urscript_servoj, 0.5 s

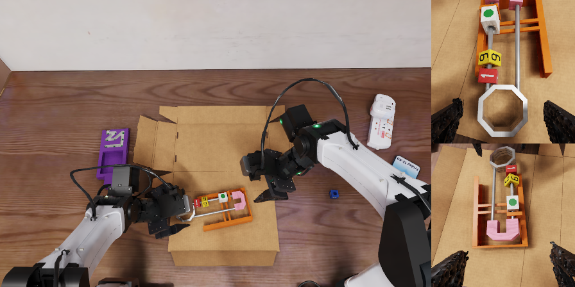R joints 19 96 67 -55 -40 -81, 262 -49 123, -13 63 -77, 98 19 -1, 73. L joints -3 74 28 -26 42 73, 219 134 57, 22 -66 -72, -97 -19 -12, 74. Camera -13 41 818, 50 1 -87, 0 -100 -1
servoj([0.3324, 1.6808, 1.1648, -0.9514, -0.7028, -1.4092]) # right
rq_move(56) # right
servoj([-0.0456, 1.2999, 0.4833, -0.4550, 0.7413, 1.2767]) # left
rq_move(53) # left

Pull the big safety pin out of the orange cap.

servoj([0.3324, 1.6808, 1.1648, -0.9514, -0.7041, -1.4092]) # right
rq_move(57) # right
servoj([-0.0525, 1.3415, 0.3979, -0.2602, 0.7534, 1.2757]) # left
